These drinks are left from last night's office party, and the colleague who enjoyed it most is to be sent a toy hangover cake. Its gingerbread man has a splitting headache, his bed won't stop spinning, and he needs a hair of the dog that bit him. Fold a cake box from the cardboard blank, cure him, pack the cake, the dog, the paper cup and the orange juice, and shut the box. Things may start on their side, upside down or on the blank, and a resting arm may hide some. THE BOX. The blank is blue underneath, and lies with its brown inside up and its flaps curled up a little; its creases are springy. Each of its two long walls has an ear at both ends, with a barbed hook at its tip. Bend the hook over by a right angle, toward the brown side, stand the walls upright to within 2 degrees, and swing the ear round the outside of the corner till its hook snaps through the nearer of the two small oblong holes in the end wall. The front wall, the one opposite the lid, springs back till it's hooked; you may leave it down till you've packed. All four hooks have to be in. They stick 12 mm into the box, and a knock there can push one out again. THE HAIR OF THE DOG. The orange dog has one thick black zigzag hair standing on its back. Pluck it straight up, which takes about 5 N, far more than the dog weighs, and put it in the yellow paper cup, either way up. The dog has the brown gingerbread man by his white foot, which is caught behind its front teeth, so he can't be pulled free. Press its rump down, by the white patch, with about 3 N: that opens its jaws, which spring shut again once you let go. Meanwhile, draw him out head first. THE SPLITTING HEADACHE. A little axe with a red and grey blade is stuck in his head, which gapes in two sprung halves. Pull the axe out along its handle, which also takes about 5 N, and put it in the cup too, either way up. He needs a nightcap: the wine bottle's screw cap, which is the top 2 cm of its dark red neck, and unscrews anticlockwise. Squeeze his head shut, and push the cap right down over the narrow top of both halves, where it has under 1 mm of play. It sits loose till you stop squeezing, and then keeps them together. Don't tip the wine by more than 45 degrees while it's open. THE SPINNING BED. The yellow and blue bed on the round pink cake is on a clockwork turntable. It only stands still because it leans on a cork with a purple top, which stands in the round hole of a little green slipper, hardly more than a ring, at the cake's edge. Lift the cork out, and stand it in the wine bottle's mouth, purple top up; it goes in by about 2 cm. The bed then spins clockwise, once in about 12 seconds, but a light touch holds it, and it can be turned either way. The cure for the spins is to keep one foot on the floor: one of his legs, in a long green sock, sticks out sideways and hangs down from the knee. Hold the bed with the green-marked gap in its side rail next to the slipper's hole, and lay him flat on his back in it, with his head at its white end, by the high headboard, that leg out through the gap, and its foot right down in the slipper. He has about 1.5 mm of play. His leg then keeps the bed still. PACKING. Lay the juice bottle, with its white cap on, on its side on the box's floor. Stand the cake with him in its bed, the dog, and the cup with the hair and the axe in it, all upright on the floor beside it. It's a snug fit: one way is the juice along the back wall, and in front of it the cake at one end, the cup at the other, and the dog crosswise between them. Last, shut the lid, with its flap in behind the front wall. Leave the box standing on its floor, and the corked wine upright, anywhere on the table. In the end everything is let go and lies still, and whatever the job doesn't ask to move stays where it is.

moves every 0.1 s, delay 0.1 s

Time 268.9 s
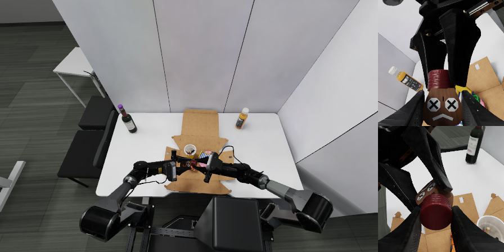C557 R499693324410533529531499595028 L494691324593528523500564424034

R495503496 L502501496
R495503495 L502501496
R495503495 L502501497
R495503495 L502501497
R495503496 L502501496
R495503496 L502501496
R495503495 L502501496
R495503495 L502501497
R495503496 L502501496
R495503495 L502501496
R495503495 L502501497
R495503495 L502501497
R495503495 L502501496
R495503495 L502501496
R495503496 L502501497
R495503496 L502501497
R495503495 L502501496
R495503495 L502501496
R495503495 L502501497
R495503496 L502501497
R495503496 L502501496
R495503495 L502501496
R495503495 L502501496
R496503496 L502501497
R495503496 L502501497
R495503495 L502501496
R495503495 L502501497
R495503496 L502501497
R495503495 L502501496
R495503495 L502501496
R496503496 L502501497
R495503496 L502501497
R495503495 L502501496
R495503495 L502501497
R496503495 L502501497
R495503495 L502501496
R495503496 L502501496
R495503496 L502501497
R496503496 L502501497
R495503495 L502501497
R498503496499498500509 L502501496499501500509
R501503497 L502501496
R500503497 L502501497
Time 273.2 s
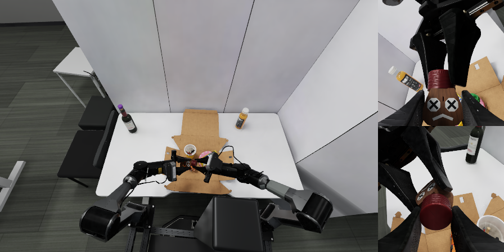C557 R499693324410533529531500595029 L494692324593528523500564424035

R500503496 L502501497
R499503496499498500531 L502501497
R499503496499498500531 L502501497
R499503496499498500520
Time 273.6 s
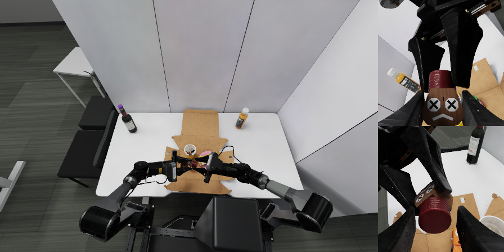C557 R499693324410533528530500595048 L495691323594528522499564424035

R500503497 L498502501
R500504497 L498502502
R500504497 L498502502
R500504498 L498501502
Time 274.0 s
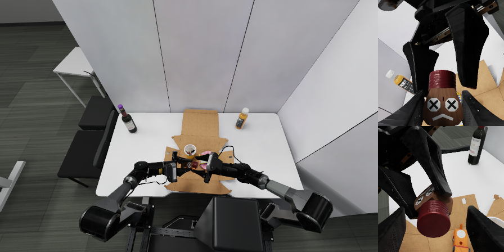C557 R499692323410533528529500596059 L495691322594528521498564423035

R511500495 L498501502
R521497492 L498501503
R530494489 L498501503
R532495487 L498501503
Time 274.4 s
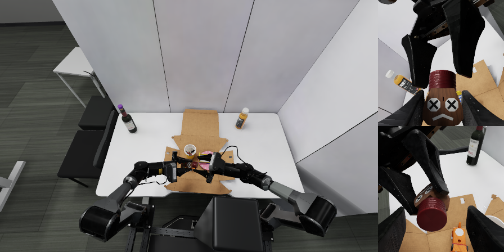C557 R502690323409532528530500595059 L495691322594528521498564423035

R534496487499499497500 L498501503
R535497488499499497500 L498501503
R528509503502499495495 L498501502
R520522518504498492495 L499501502
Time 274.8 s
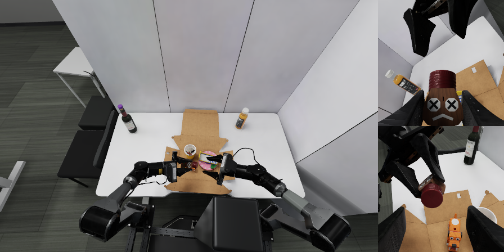C557 R512686320410532529530499595059 L495691322594528521498564423035

R513526523506498492495 L499501502
R509529528506498492495 L499501502
R506528531508497492495 L499501502
R505527534508498493495 L499501502
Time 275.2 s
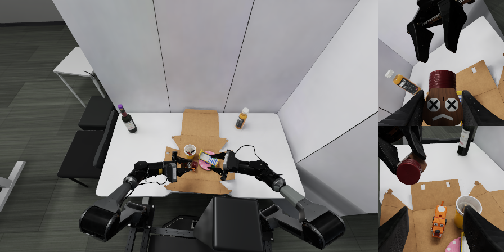C557 R518692326412537529529492596053 L495691322594528521498564423035

R506527535508498494495 L503505506497494499500
R508527535508499495495 L507508510494489499500
R509527534508499496495 L509511514492486499500
R511528533508499496495 L509513517491484499500
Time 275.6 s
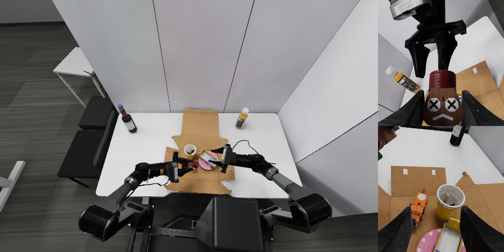C557 R521702338415542531525480595046 L497692323593527525503561421035

R512528533508499496495 L509514517490484499500
R512528531508499496495 L509515517490484499500
R514529530508499496495 L509515517490484500500
R516530529507499497495 L509516517490484500500
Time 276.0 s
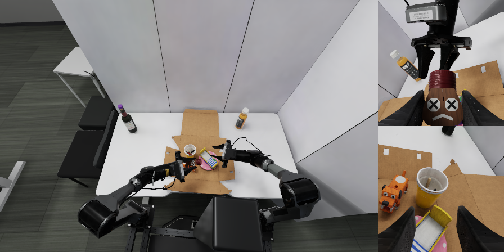C557 R525711349417544534522470593039 L501695327589528536517552416035

R516530527507499497495 L509516516490484500500
R517530526507500497495 L509515516491484500500
R518531525508500497495 L510514516491484500500
R518531524507500497495 L510513516491485500500
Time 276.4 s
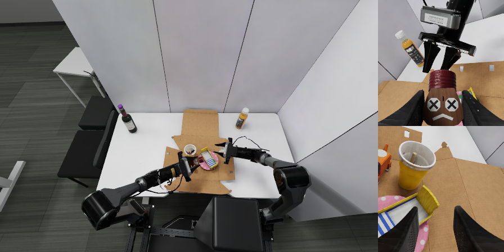C557 R531721358419545537520462590033 L504700330582532547532542415035

R512521516505500498495 L512513518490483499500
R506510508502500500495 L514515520488481499500
R502503502501500501495 L516516521487479499500
R500501500500500501495 L516517520486478499500
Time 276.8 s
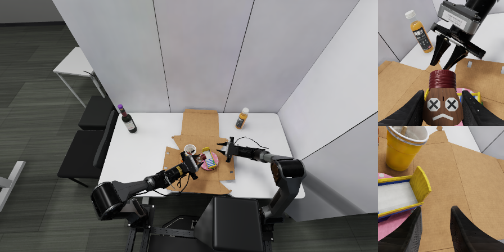C557 R535727362421546540518456588026 L508704335573537558548531418035

R500502500499500501495 L516518519486479499500
R500502500499500501495 L516518518486479499500
R500502499499500501495 L517518518486479498500
R500503499499500501495 L518518517486480498500
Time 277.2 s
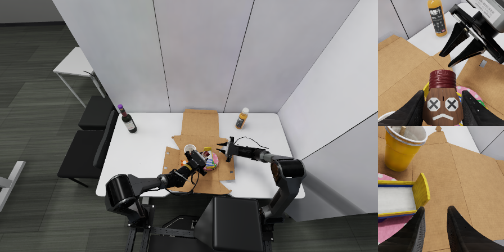C557 R535727363421546540518455588021 L513709341560545566566520427035

R500503499499500501495 L516516516488481499500
R500503499499500501495 L514513514490484499500
R500503499499500501495 L512511511492487500500
R500503499499500501495 L509507507495492500500
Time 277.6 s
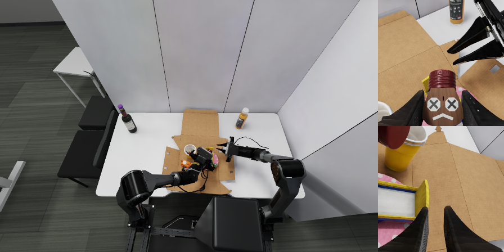C557 R535727363421546540518455588014 L519715346544555571582507443035

R500502499499500501495 L508505505496494500500
R500502499499500501495 L508504504496495500500
R500502499499500501495 L509504504496495500500
L509505504496495500500
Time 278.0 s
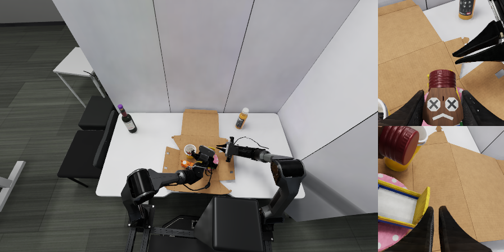C557 R535727363420546540518455588002 L520717349538559571587503451035

L509505504496495500500
L510505504496495500500
L508503503498497500500
L506502501
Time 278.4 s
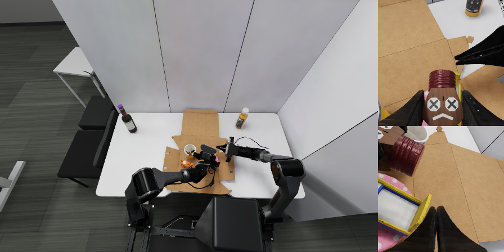C557 R535727363420545539518456588000 L522718350533562571591500458035

L505500500
L505499499
L505499499
L505499499
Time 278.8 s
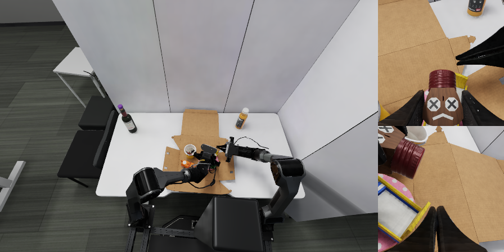C557 R535727363420545540519456588000 L522719350532562571591500459035

L505499500
L505499500
L505499499
L505499499
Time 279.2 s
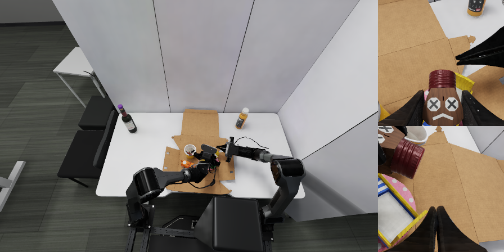C557 R535727363420545540519456588000 L522719350532562571591500459035

L505499500
L505499500
L505499500
L505499499
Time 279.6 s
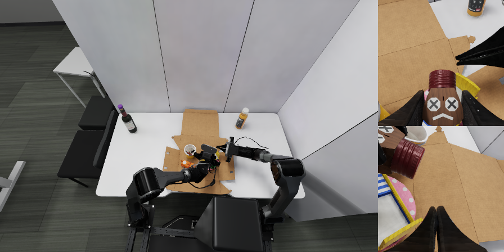C557 R535727363420545540519456588000 L522719350532562571591500459035

L505499499
L504500499
L504500499
L503500500
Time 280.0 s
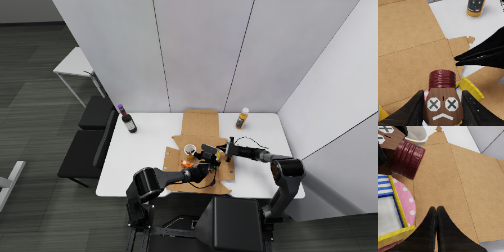C557 R535727363420545540519456588000 L523719350532562571591500459035

L503500500
L504499499
L503499499
L503500500
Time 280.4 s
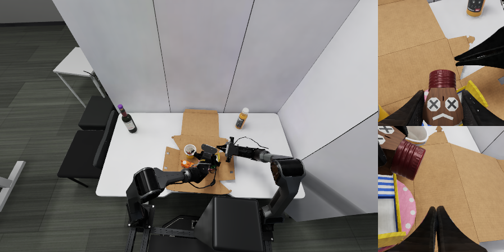C557 R535727363420545540519456588000 L523719350532562571591500459035

L503499500
L504499499
L503500499
L503499500
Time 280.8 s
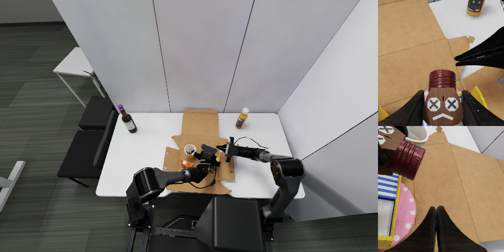C557 R535727363420545540519456588000 L523719350532562571591500459035

L503499500
L503500500
L503500500
L503500499
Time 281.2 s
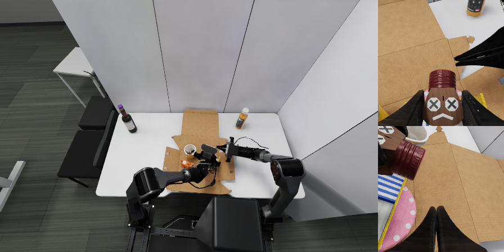C557 R535727363420545540519456588000 L523719350532562571591500459035

L503500500
L503499500
L503499499
L503500500
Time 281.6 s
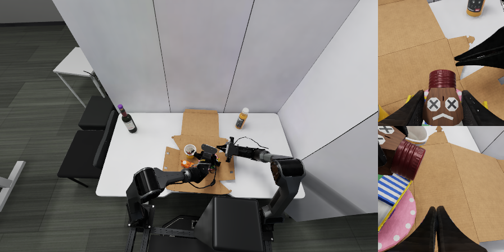C557 R535727363420545540519456588000 L523719350532562571591500459035

L503500500
L503499500
L503499499
L503499500
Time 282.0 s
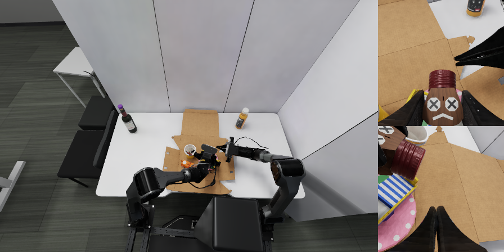C557 R535727363420545540519456588000 L523719350532562571591500459035

L503500500
L503500500
L503500499
L503499499
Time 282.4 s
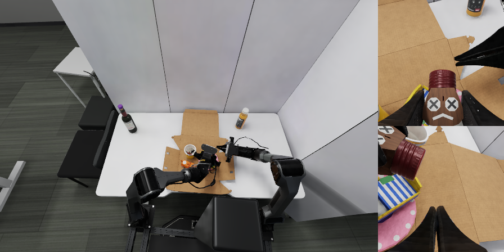C557 R535727363420545540519456588000 L523719350532562571591500459035

L503499500
L503499500
L503499500
L503499500
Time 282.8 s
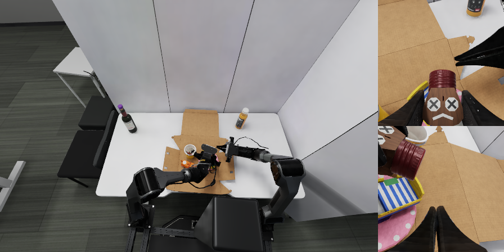C557 R535727363420545540519456588000 L523719350532562571591500459035

L503499499
L503500499
L503500499
L502500499
L502500499
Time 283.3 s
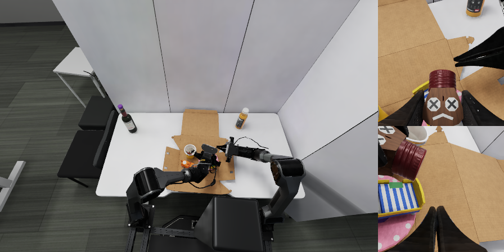C557 R535727363420545540519456588000 L523719351532562571591500458035

L502500499
L502500499
L502500499
L502500499
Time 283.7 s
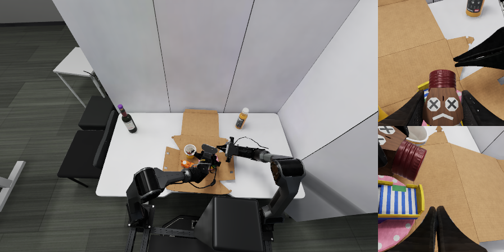C557 R535727363420545540519456588000 L523719351532562571591501458035

L502500499
L502501499
hold
L502501499
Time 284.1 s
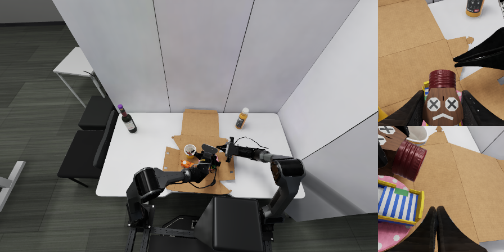C557 R535727363420545540519456588000 L523719351532562571591501458035

hold
hold
hold
hold
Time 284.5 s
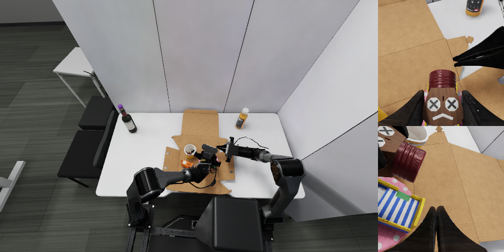C557 R535727363420545540519456588000 L523719350532562571591501458035

hold
hold
hold
hold
